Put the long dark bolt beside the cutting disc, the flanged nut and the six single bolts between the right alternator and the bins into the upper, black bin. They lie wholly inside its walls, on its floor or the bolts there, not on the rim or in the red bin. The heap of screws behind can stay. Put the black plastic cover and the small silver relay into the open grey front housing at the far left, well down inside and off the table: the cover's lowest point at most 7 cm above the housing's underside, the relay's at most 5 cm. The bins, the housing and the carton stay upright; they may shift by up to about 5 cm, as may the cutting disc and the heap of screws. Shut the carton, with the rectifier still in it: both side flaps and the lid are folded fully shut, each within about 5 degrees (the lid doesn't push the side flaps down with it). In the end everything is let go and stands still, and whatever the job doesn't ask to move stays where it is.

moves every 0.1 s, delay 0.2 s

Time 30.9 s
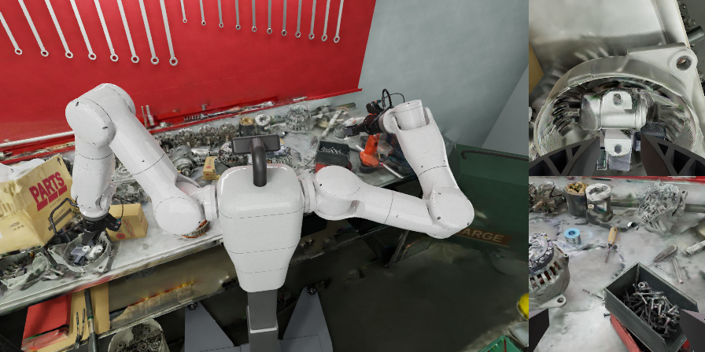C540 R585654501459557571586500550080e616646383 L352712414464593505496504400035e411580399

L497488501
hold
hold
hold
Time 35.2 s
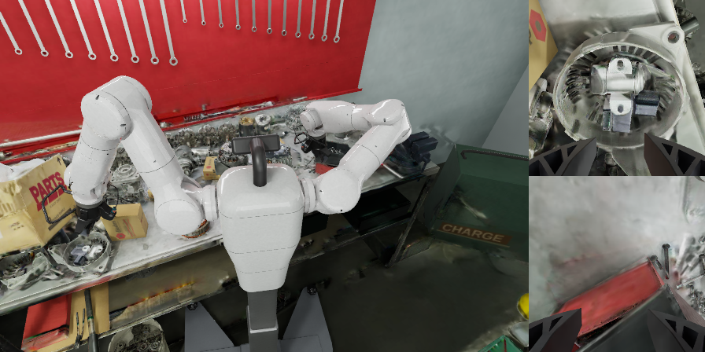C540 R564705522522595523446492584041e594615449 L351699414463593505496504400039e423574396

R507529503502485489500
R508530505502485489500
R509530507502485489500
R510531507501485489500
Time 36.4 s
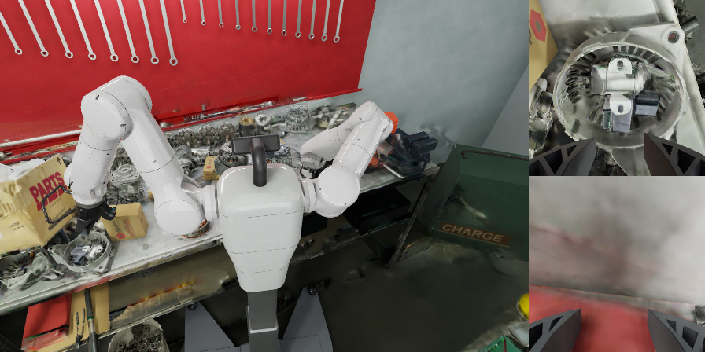C540 R573733532536581547411514544041e584623460 L351699414463593505496504400039e423574396

R515500513
R515500513
R515500513
R511499509
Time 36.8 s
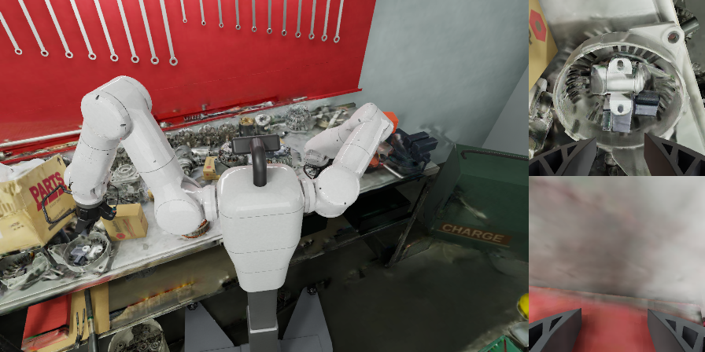C540 R578733536536581547411514544041e584624460 L351699414463593505496504400039e423574396

R507499504
R502497498
R500493495
R496488490
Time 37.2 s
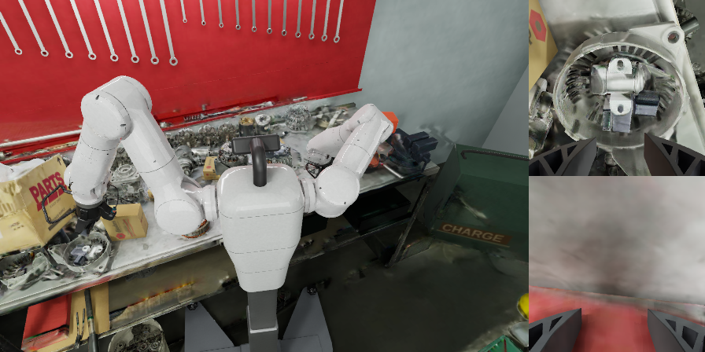C540 R581733539536580547411514544041e585624460 L351699414463593505496504400039e423574396

R493485487
R495491491
R498497497
hold
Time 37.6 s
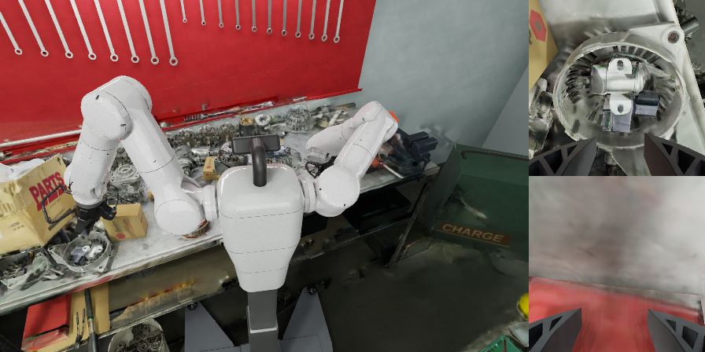C540 R579728535536580548411514544041e586621458 L351699414463593505496504400039e423574396

hold
hold
hold
R492501493498500501483
R484501486496500503483
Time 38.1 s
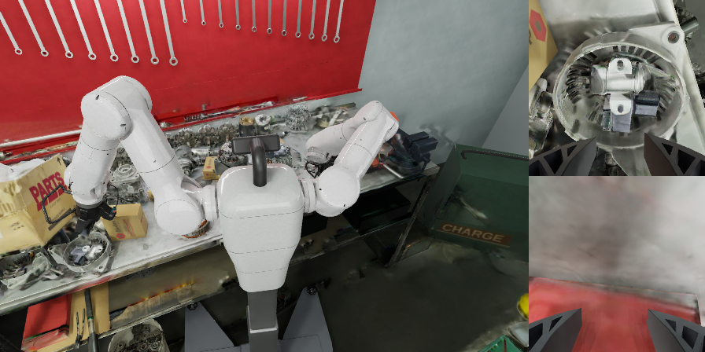C540 R579728535536580547411514544041e587620457 L351699414463593505496504400039e423574396

R476501482495499504491
R474501481495499505500
R473502480494498505500
R473501480494498505500
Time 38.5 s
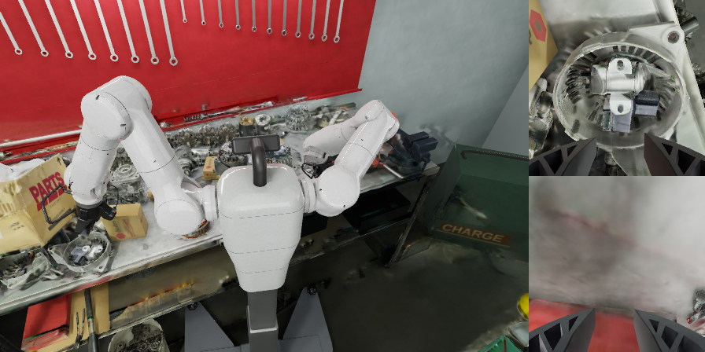C540 R572729529533584543411513543025e587619457 L351699414463593505496504400039e423574396

R473501480494499505500
R473501480495499505500
R473500480495499505500
R473500480495499505500
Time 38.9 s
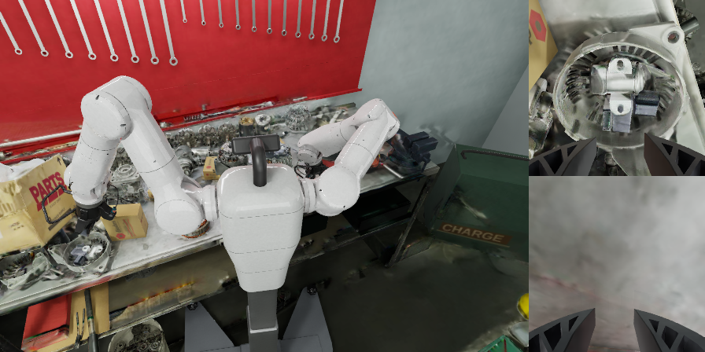C540 R563729521527589536410510541025e587618456 L351699414463593505496504400039e423574396

R473501481495499505500
R473501480494499504500
R473502480494499504500
R472502480495499504500
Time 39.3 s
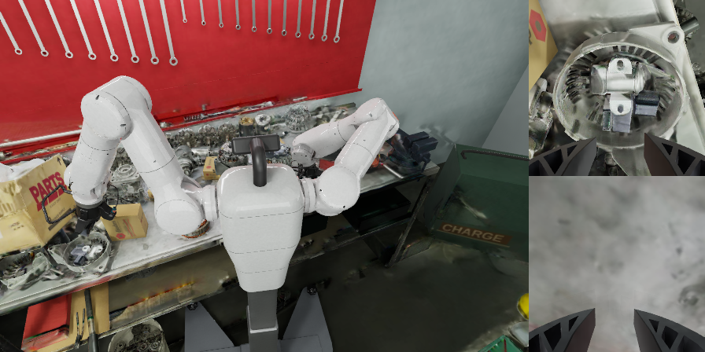C540 R551730512519594529409507540025e586618456 L351699414463593505496504400039e423574396

R472502480494499505500
R472502480493499505500
R475502482494499504500
R478502485495499504500
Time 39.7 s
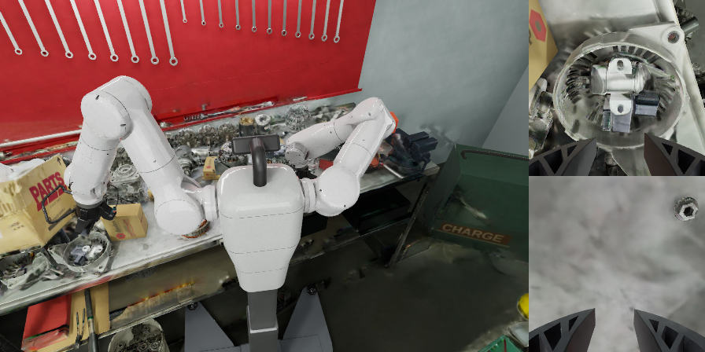C540 R542730505514597522408504539025e585618458 L351699414463593505496504400039e423574396

R482502487496500503500
R490501493
R492501494498499501500
R491501493498499502500
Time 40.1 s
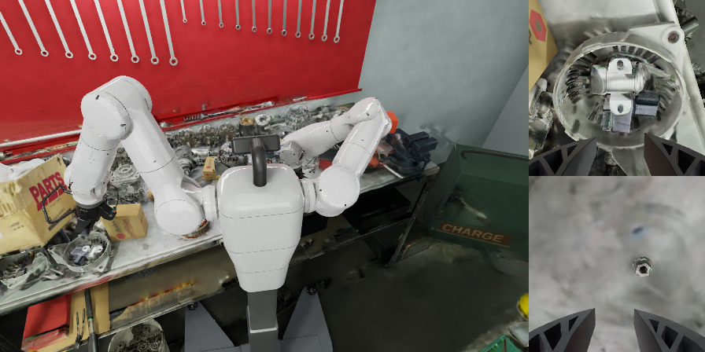C540 R533731499508599515408502539025e583619459 L351699414463593505496504400039e423574396

R490501493498500502500
R492502494
R493501496498500501500
R494501496
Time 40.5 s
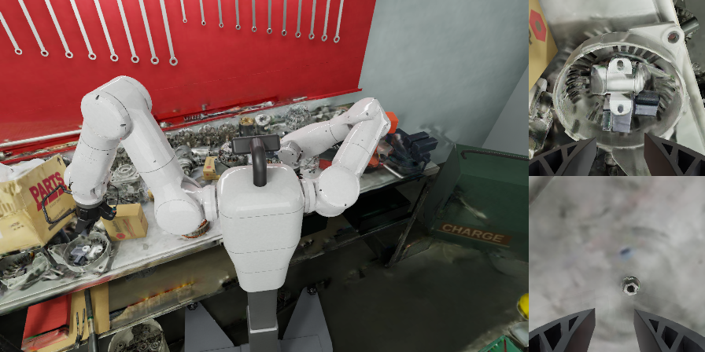C540 R530731496506599512408501539025e582619460 L351699414463593505496504400039e423574396

R495501497
R495501496499500501500
R494501496
R496501497
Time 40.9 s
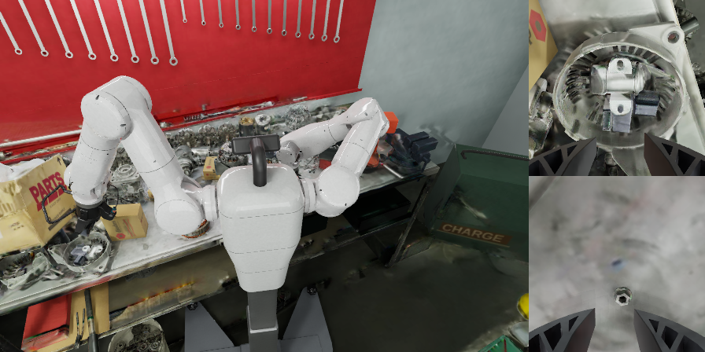C540 R528731495506599511408501539025e581619460 L351699414463593505496504400039e423574396

R498501498
hold
hold
hold
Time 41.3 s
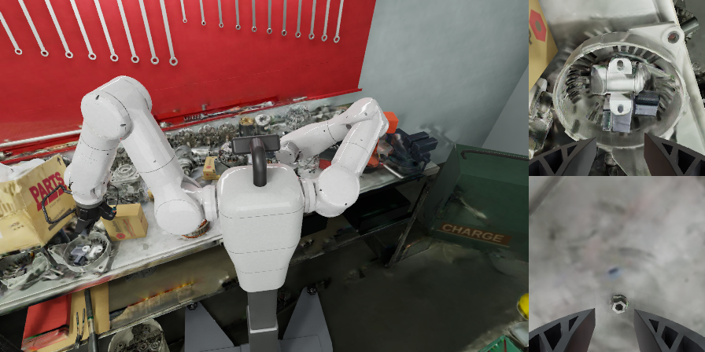C540 R527731494505599510408500539025e581620461 L351699414463593505496504400039e423574396

R498505500
R497510501
R499511501
R500510501
R500509501
R500507501499499500500
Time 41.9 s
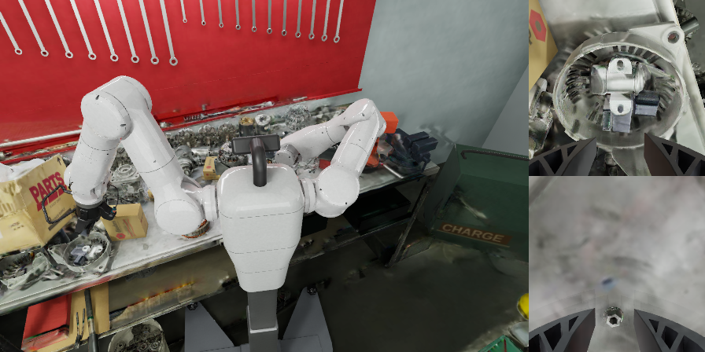C540 R526735494504599510408500539025e580621462 L351699414463593505496504400039e423574396

R501506501
R501504502
R501504501
R501505501
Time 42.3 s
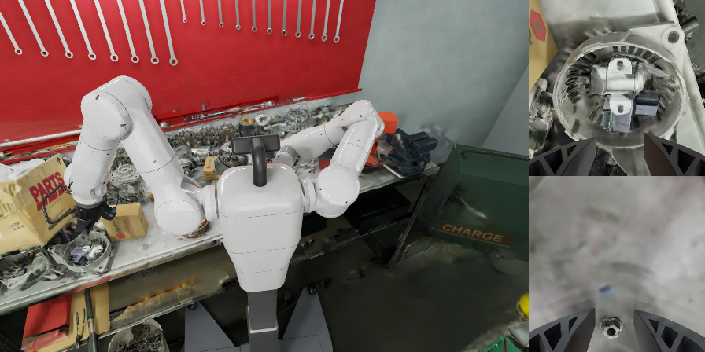C540 R526737494504599509408500538025e579623463 L351699414463593505496504400039e423574396

R501504500
R501502500500501500490
R501501501501501500490
R501501501500500500480
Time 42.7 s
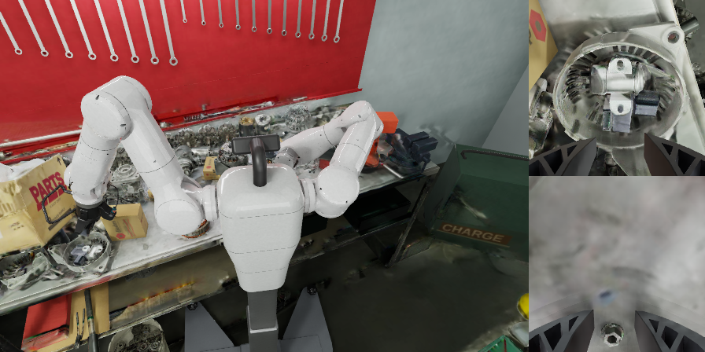C540 R526739494504600509408500538025e578624463 L351699414463593505496504400039e423574396

R501501500500500500484
R501501500500500500492
R501501499500500500492
R501501499500500500492
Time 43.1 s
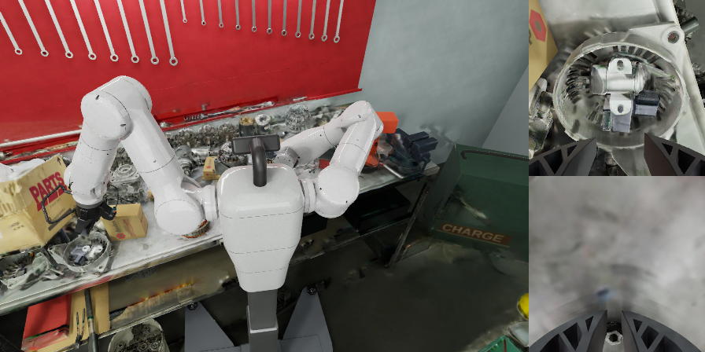C540 R526739495504599510408500538009e578624463 L351699414463593505496504400039e423574396

hold
R504490502500502500492
R507478504500504500492
R511462514502506501492
R515453519503507502492
R520453526503508502492
R522457529502508502492
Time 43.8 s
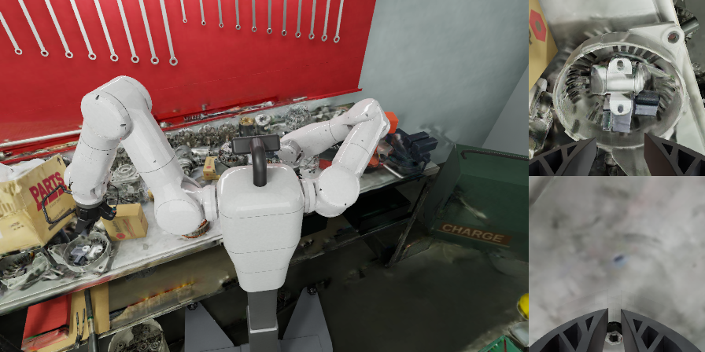C540 R530729497505599510410500544009e583620459 L351699414463593505496504400039e423574396

R521466530502509501492
R518473527502510500492
R517478525501509500492
R517479525501508500492
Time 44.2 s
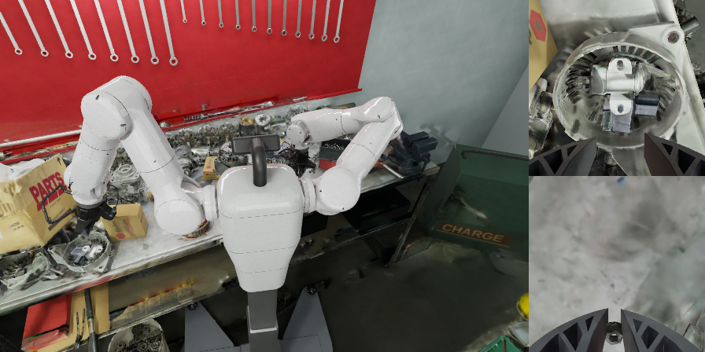C540 R539714507505599511416498555009e589615453 L351699414463593505496504400039e423574396

R518481526501508500492
R518482526501508500492
R518483526501508500492
R517485526501507500492
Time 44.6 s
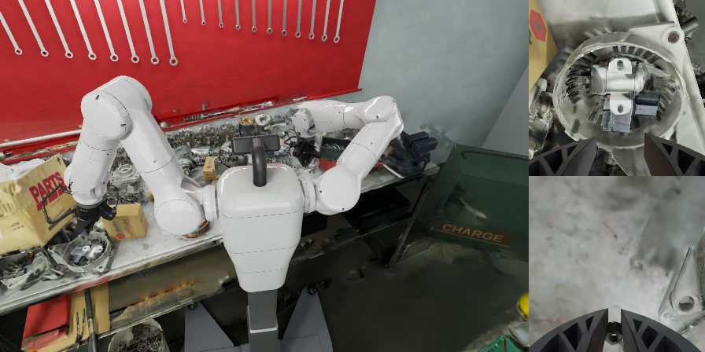C540 R546708515506599510423499563009e589614452 L351699414463593505496504400039e423574396

R518487526501507500492
R518487526501507500492
R519488526501508500492
R519489526501509500492
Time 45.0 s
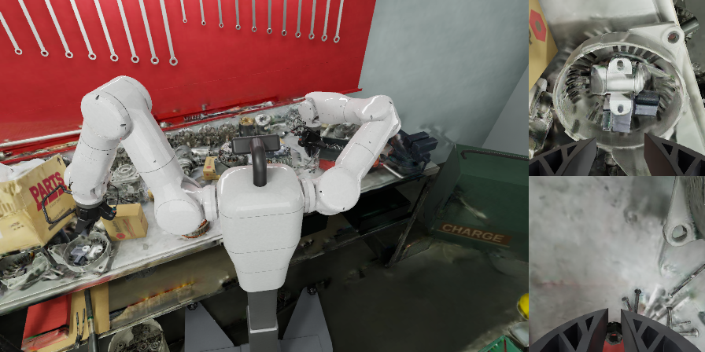C540 R554702526508599509431498572009e587615454 L351699414463593505496504400039e423574396

R520492526500509500492
R520494527500509499492
R521497526501509499492e481505514
R521500525501509500492e480507514
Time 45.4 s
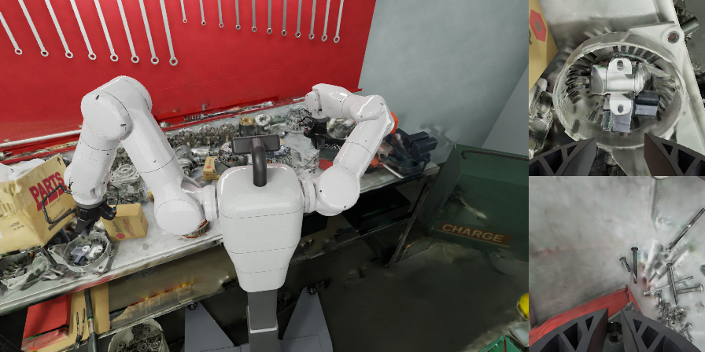C540 R563698536509599508440499580009e583616458 L351699414463593505496504400039e423574396

R524505524500509499492
R524510522500508498492
R519514518500507498492
R514514513500505499492
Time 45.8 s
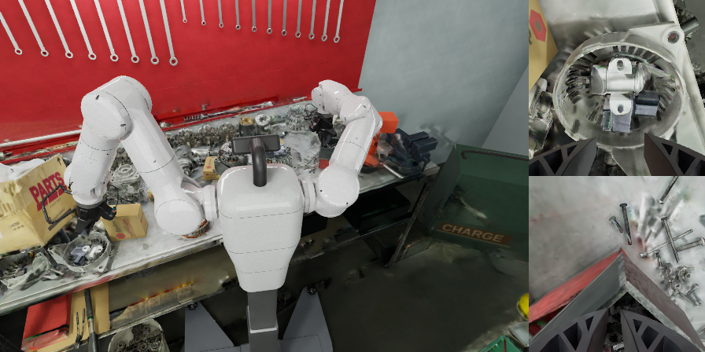C540 R572700545511599507451499587009e576621464 L351699414463593505496504400039e423574396

R510512510500504500492
R505506506
R503505504501502500492
R503506504
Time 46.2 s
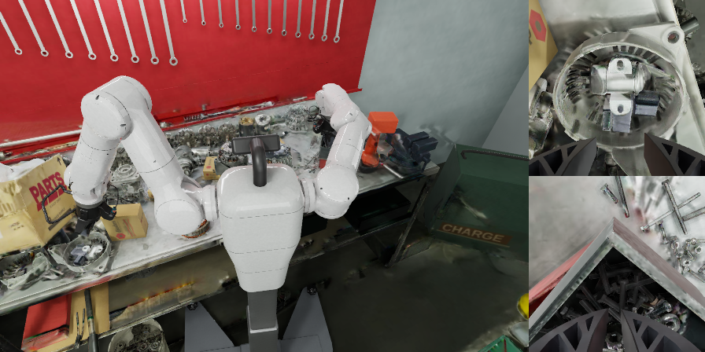C540 R578705550512599505457500590009e571628468 L351699414463593505496504400039e423574396

R504508503500502500492
R502506503
R501504503500501500492
R501503503
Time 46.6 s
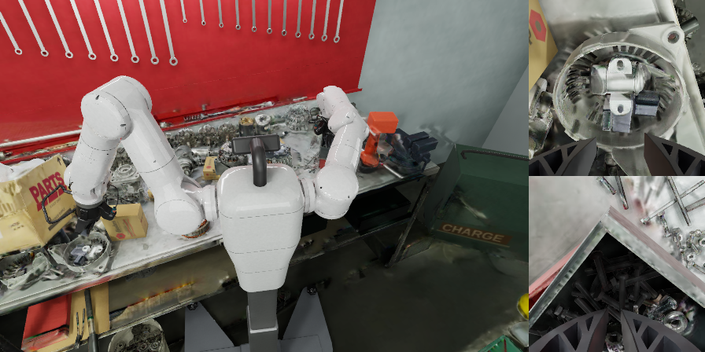C540 R580709551513599505460500591009e570632469 L351699414463593505496504400039e423574396

R501503502500501500492
R501503502500502500492
R501504503
R500502502e495499501
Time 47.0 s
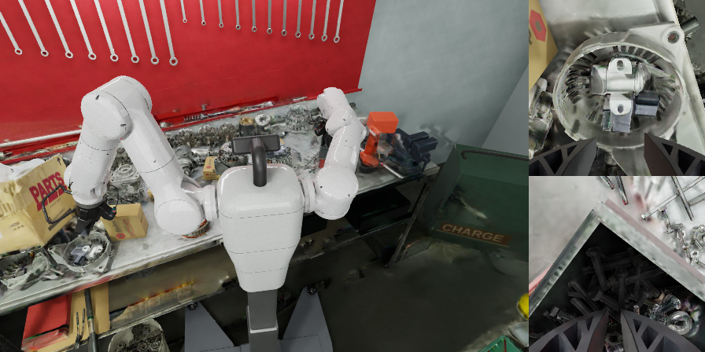C540 R581710551513599505461501592009e568634470 L351699414463593505496504400039e423574396

Re498495500
R502497501
R499498501
R499498502
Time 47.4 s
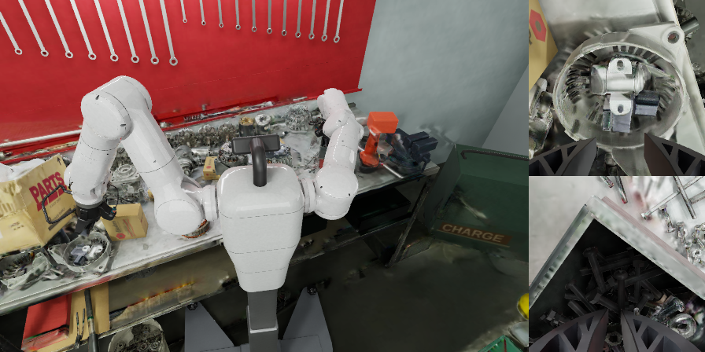C540 R581712552513599504462501593009e567635471 L351699414463593505496504400039e423574396

R499497502
hold
hold
hold
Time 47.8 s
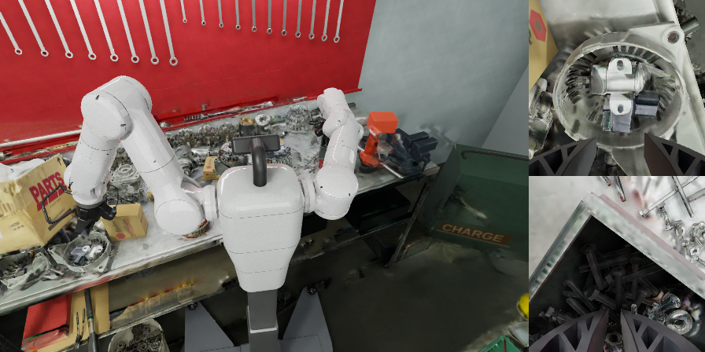C540 R582711552513599505462501592009e566635471 L351699414463593505496504400039e423574396

hold
R500499500501500500515
R500499500501500500515
R496492499500504502511
R490486498500507504500
R482478500502511506500
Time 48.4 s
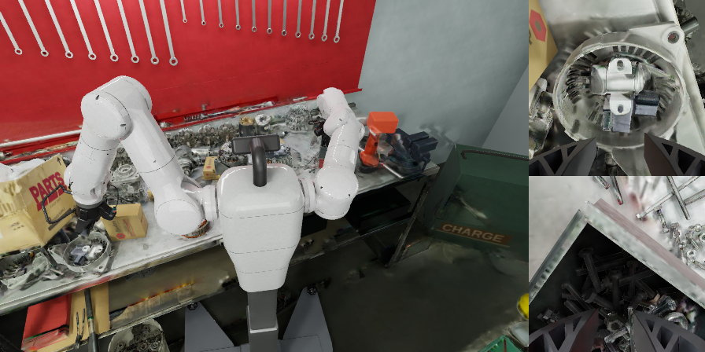C540 R581710552513599505463500593021e567633470 L351699414463593505496504400039e423574396

R478473499503514508500
R478476499503513507495
R479481498502511506495
R475491498500509506500
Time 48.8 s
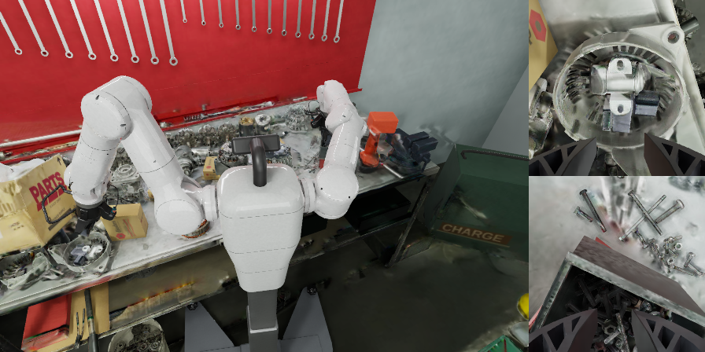C540 R574702551505600506480495598021e568629469 L351699414463593505496504400039e423574396

R472497499500508505500
R474510500500506503500
R477520500500505503500
R481526498499506503500
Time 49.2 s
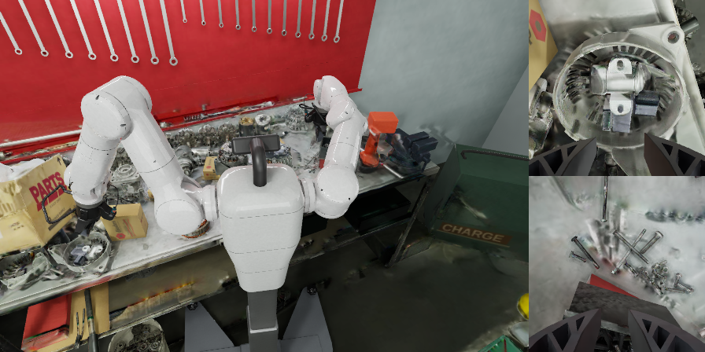C540 R564699551498600506494494600018e567626469 L351699414463593505496504400039e423574396

R484527497499507504500e496506503
R485528498499509505500e497508502
R490530497499511504500
R488531498499511505500
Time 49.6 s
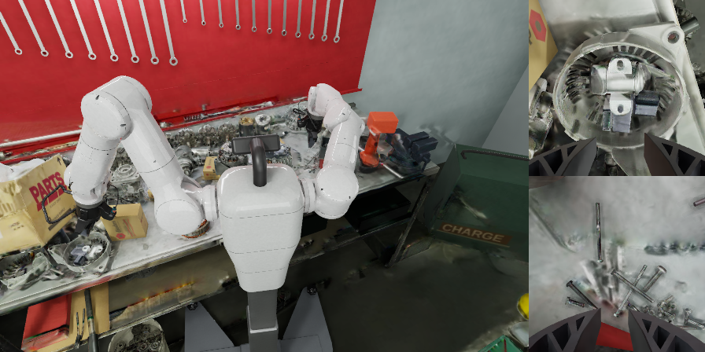C540 R556708551492599506505494600018e566629470 L351699414463593505496504400039e423574396

R489530497498510505500
R494518498499506502500
R494515499500505502500
R492516500500505503500
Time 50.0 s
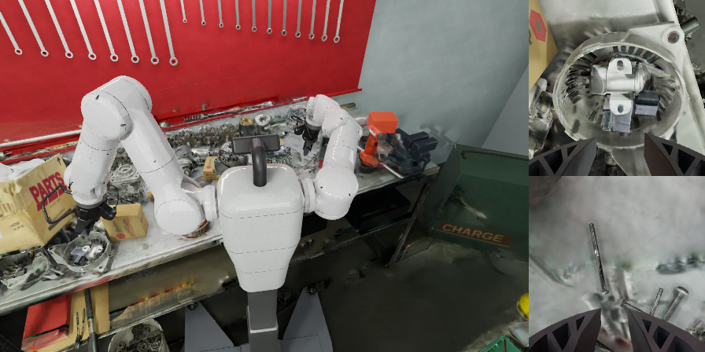C540 R552719550486599506519497598018e566635471 L351699414463593505496504400039e423574396

R494520497499505502500
R498511499500503501500
R497508499500502501500
R497510499499503501500
